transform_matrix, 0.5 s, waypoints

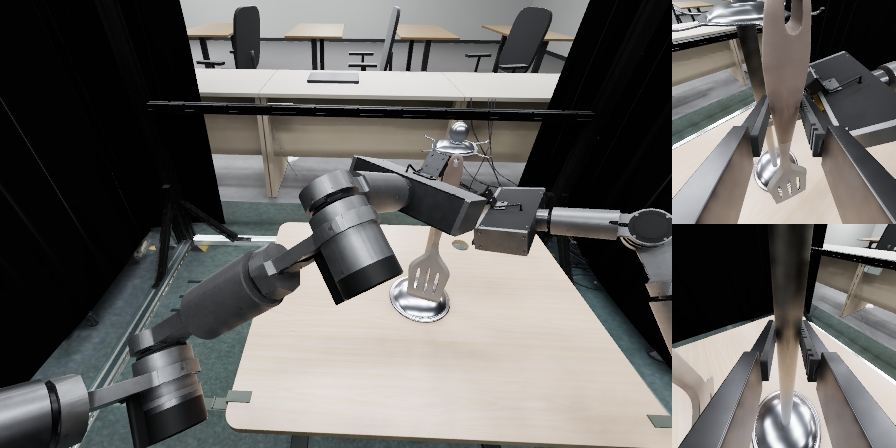R 664 -197 256, 55 77 -31, 81 -58 0, 18. L 587 -178 352, 68 -61 -40, -67 -75 -1, 23. Base. Head 0 38. Camera 138 1 624, 80 0 -61, 1 -100 1
right matrix: 0.183 0.814 0.551 0.664 0.255 -0.580 0.773 -0.197 0.949 -0.001 -0.314 0.256; gripper: 0.018
left matrix: 0.296 -0.667 0.684 0.587 -0.272 -0.745 -0.609 -0.178 0.916 -0.006 -0.402 0.352; gripper: 0.023
base: 0.000 0.000 0.000
head: 0.000 0.661

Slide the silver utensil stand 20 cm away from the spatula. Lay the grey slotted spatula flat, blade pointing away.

right matrix: 0.184 0.814 0.551 0.664 0.258 -0.581 0.772 -0.197 0.949 0.000 -0.316 0.256; gripper: 0.000
left matrix: 0.296 -0.666 0.685 0.582 -0.272 -0.746 -0.608 -0.175 0.916 -0.007 -0.402 0.355; gripper: 0.000
